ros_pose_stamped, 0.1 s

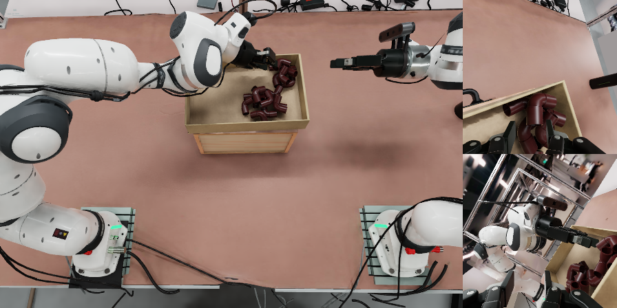R 425 -247 392, 2 100 0, 50 -1 -87, 40. L 506 -77 279, 16 -71 -68, -25 -70 67, 41. Camera -55 34 1047, 32 2 -95, -1 -100 -2
right_pose: {position: {x: 0.4249, y: -0.2471, z: 0.3924}, orientation: {x: -0.684, y: -0.177, z: -0.188, w: 0.683}}
right_gripper: {position: 0.0404}
left_pose: {position: {x: 0.5064, y: -0.0768, z: 0.2789}, orientation: {x: 0.913, y: -0.086, z: 0.126, w: 0.379}}
left_gripper: {position: 0.0408}

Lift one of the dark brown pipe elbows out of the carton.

right_pose: {position: {x: 0.4248, y: -0.2471, z: 0.3922}, orientation: {x: -0.684, y: -0.176, z: -0.188, w: 0.683}}
right_gripper: {position: 0.0407}
left_pose: {position: {x: 0.5102, y: -0.0818, z: 0.2802}, orientation: {x: 0.912, y: -0.086, z: 0.127, w: 0.381}}
left_gripper: {position: 0.0410}
